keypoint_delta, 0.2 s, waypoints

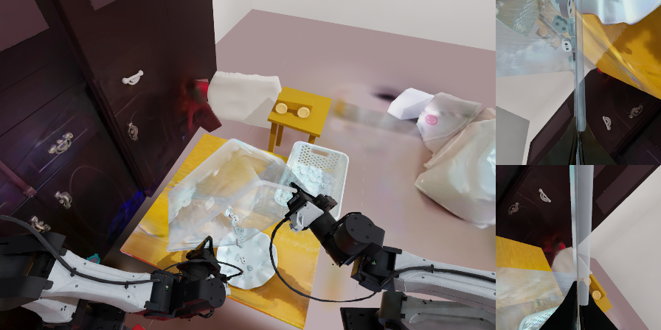R 129 504 359, -49 -5 87, 63 -70 32, 2. L -86 678 296, 20 26 95, -76 65 -2, 3. Camera 812, 3 76 65, 100 -3 0

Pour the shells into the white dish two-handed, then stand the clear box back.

R504504491501491501495497497 L503505492502486503495491502
